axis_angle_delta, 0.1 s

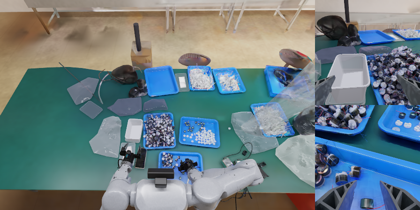R 286 -171 49, 72 20 -67, 27 -96 0, 29. L 350 189 187, 95 -16 -26, -16 -99 2, 83. Camera -105 2 1368, 56 2 -83, 1 -100 -1

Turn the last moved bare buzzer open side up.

right position: -1.8 -0.2 -2.5; rotation: 0.31 -0.95 -0.01 4.0
